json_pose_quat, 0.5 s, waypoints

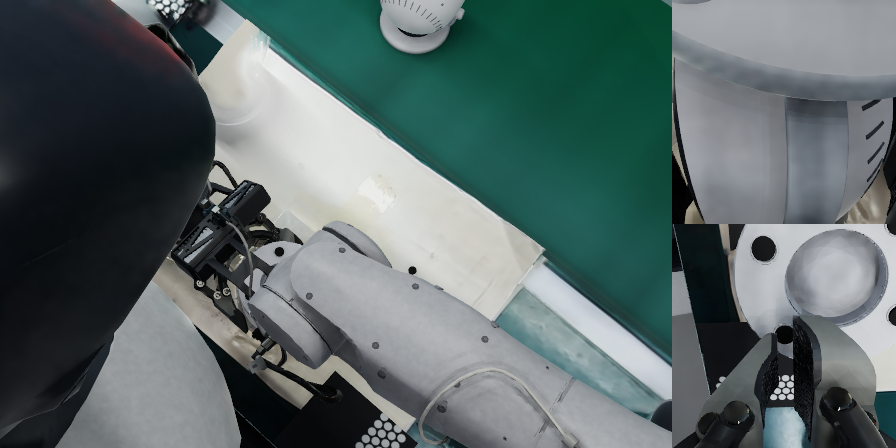R 219 -26 165, -1 25 -97, 100 0 -1, 6. L 241 10 71, 1 -98 -19, -99 -3 12, 97. Camera 99 -205 1098, 23 21 -95, 66 -75 0
{"right": {"position": [0.219, -0.026, 0.165], "rotation": [0.092, -0.703, -0.700, -0.084], "gripper": 0.006}, "left": {"position": [0.241, 0.010, 0.071], "rotation": [0.474, 0.579, -0.511, 0.423], "gripper": 0.097}}

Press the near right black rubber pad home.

{"right": {"position": [0.244, 0.006, 0.216], "rotation": [0.091, -0.701, -0.701, -0.091], "gripper": 0.060}, "left": {"gripper": 0.120}}
